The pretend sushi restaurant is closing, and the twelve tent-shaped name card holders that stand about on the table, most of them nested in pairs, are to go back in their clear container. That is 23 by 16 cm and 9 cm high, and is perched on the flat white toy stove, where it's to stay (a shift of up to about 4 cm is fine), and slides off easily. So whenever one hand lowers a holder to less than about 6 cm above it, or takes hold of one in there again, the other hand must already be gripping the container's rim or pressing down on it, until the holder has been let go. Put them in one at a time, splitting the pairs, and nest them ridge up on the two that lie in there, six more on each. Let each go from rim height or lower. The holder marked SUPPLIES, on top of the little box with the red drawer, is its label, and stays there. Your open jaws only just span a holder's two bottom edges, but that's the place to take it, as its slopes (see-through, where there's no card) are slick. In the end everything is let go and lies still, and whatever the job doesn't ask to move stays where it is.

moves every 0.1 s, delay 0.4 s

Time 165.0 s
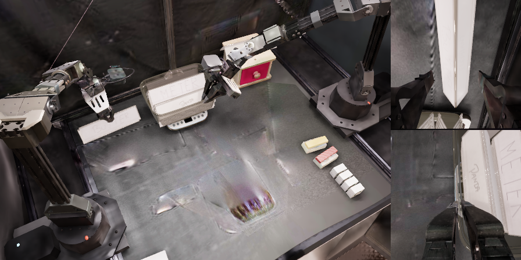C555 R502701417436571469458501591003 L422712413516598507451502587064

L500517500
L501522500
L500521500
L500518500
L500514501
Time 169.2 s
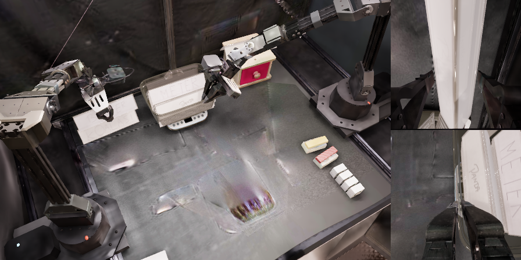C555 R502701417436571469458501591003 L422711413516598507451502587062

L503465501
L505455501501501501490
L514449504502502501490
L522448506502503501490
L532465508502503501490
L538482509501503501490
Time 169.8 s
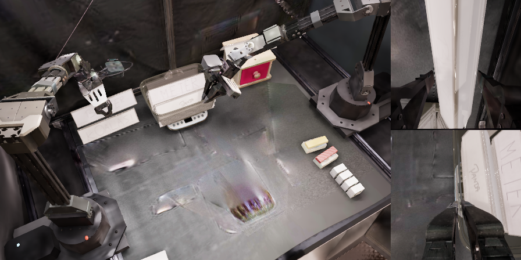C555 R502701417436571469458501591003 L423703413516598507450502587062

L538494509501503501490
L537501511
L537506513500502501490
L537507515501502501490
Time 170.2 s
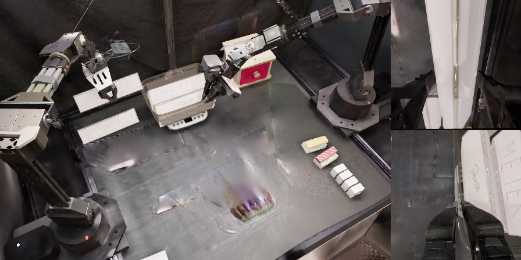C555 R502701417436571469458501591003 L433687416516598510453499588062

L537507516
L538507517501502502490
L537507517
L537506518501502501490
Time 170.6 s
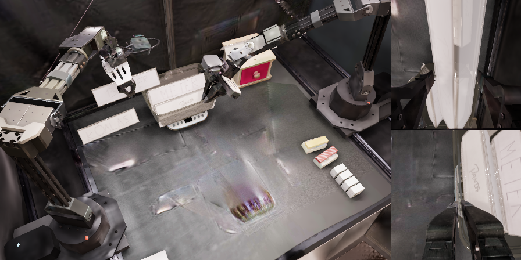C555 R502701417436571469458501591003 L445686419515598511455497589062

L537505519
L535505519501502501490
L535510519
L535514520
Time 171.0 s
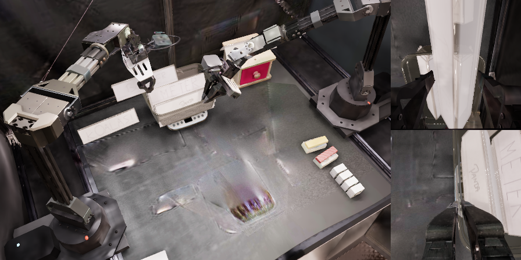C555 R502701417436571469458501591003 L460687425514598512456495590062

L532517519
L522522515
L512525511
L506525508
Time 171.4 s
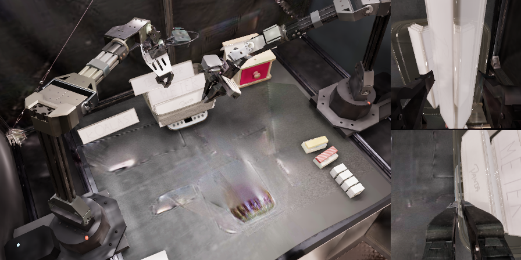C555 R502701417436571469458501591003 L472689432514598513458494590062

L503521508
L502517506
L500515504
L499514502
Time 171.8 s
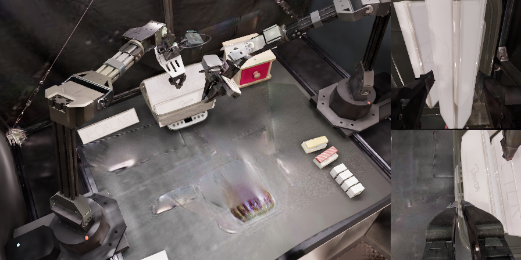C555 R502701417436571469458501591003 L478695435514598512458494591062

L499513501
L498514500
L497515499
L496517498
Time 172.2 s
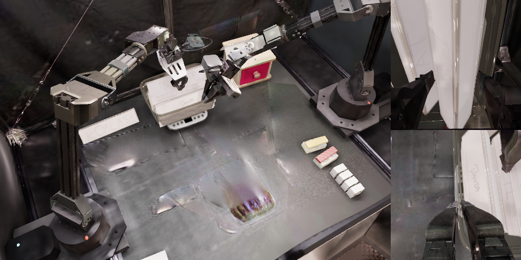C555 R502701417436571469458501591003 L479699437514598513458494591062

L496514499
L496512498
L496509498
L496509498
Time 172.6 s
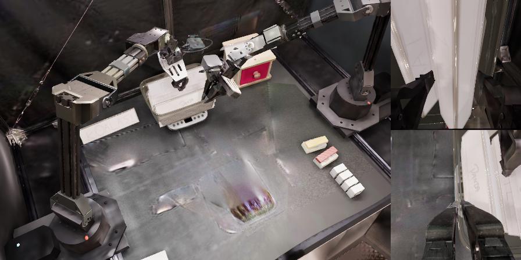C555 R502701417436571469458501591003 L480701438515598514458493590062

L496509498
L496509498
L496506499
L498503500
L498502499
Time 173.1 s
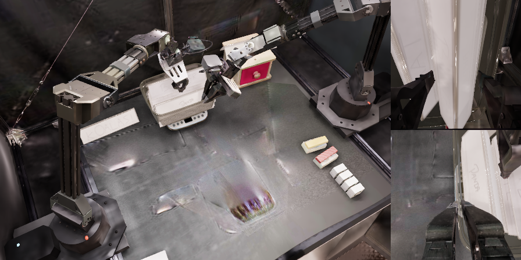C555 R502701417436571469458501591003 L480703438514598514458494590062

hold
hold
hold
hold
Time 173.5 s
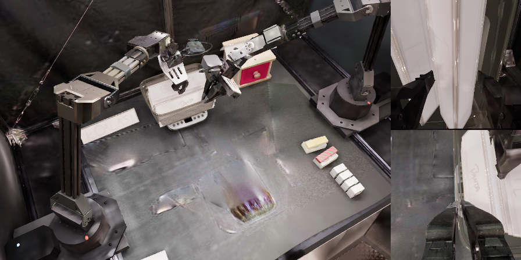C555 R502701417436571469458501591003 L479704438514598513458494591062

hold
hold
L500499500500500500514
hold
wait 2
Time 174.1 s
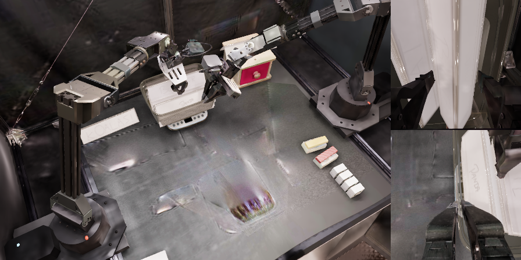C555 R502701417436571469458501591003 L479705438514598513458494591062

hold
hold
hold
hold
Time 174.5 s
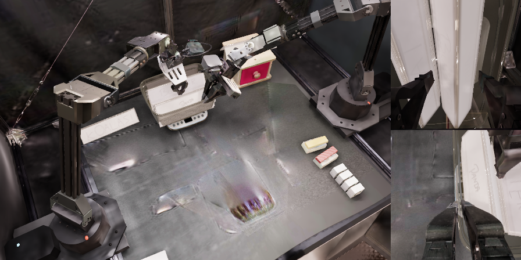C555 R502701417436571469458501591003 L479705437514598513458494591064

L498488497
L495476495
L483461486
L474452480
L466465476500499499500
L463482476
L463493476499498499500
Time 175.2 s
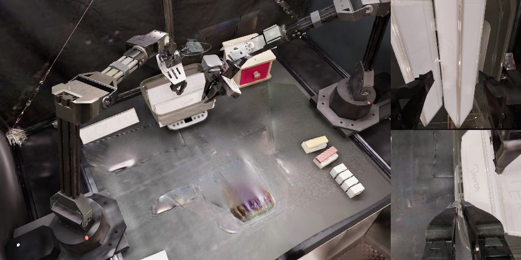C555 R502701417436571469458501591003 L478701435513599511458495591064

L476496484
L476500486499499499500
L472505484
L465506482498499499500
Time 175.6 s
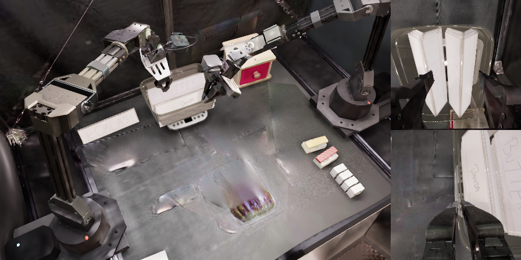C555 R502701417436571469458501591003 L466691428514598511458495591064

L473504488
L473507489
L472511488499499499500
L465514486
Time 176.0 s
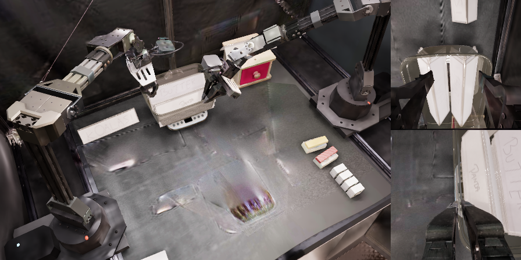C555 R502701417436571469458501591003 L456691422514598510458496591064

L473510491
L475511492498498499500
L473515490
L466518489498499498500
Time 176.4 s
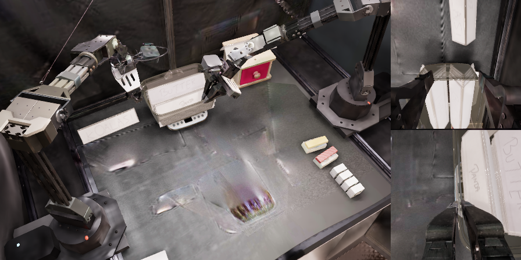C555 R502701417436571469458501591003 L444694418514599509457498590064

L473514492
L478517493
L482519493498499499500
L481520493
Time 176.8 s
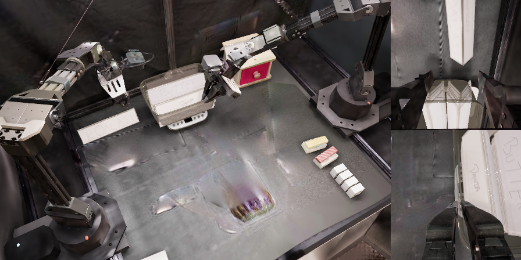C555 R502701417436571469458501591003 L434698415515599508456499590064

L482520493
L487519494
L493519495
L496519495497499499500
